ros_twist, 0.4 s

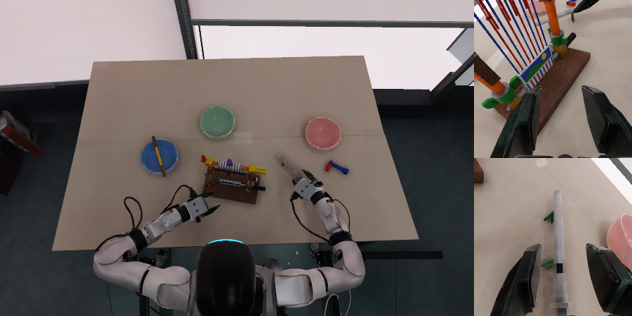R 358 -230 55, 82 39 -42, 57 -65 50, 40. L 268 61 92, 46 -80 -38, -89 -40 -23, 37. Camera -1 -8 1077, 39 -1 -92, -1 -100 0

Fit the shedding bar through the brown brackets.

right_twist: {linear: {x: 0.000, y: -0.001, z: 0.000}, angular: {x: 0.00, y: 0.00, z: 0.00}}
right_gripper: {position: 0.040}
left_twist: {linear: {x: -0.045, y: 0.018, z: 0.052}, angular: {x: -0.37, y: 0.55, z: -0.18}}
left_gripper: {position: 0.038}
